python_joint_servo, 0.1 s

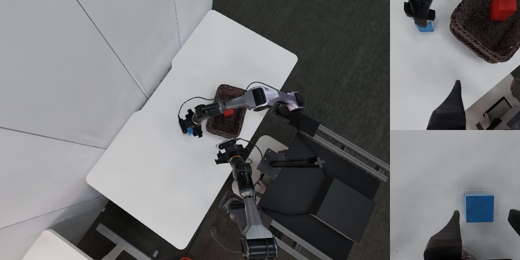R joints 42 141 -120 1 59 -12, 399 67 82, 12 21 -97, 81 -59 -3, 78. L joints -55 72 -36 5 31 -24, 170 85 185, 30 -34 -89, -58 -80 11, 77. Camera 269 247 1129, 10 -17 -98, -85 -52 0
right.servo_j([0.733, 2.456, -2.092, 0.016, 1.031, -0.210])
right.gripper.move(0.078)
left.servo_j([-0.956, 1.248, -0.625, 0.092, 0.548, -0.411])
left.gripper.move(0.077)

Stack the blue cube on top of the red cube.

right.servo_j([0.736, 2.464, -2.088, 0.010, 1.003, -0.228])
